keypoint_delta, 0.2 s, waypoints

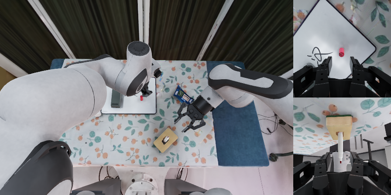R 161 736 168, -65 51 -56, 65 -1 -76, 40. L -21 749 342, 0 100 0, 65 0 -76, 36. Camera 858, 1 92 38, 100 -1 0

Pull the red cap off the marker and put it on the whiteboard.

done
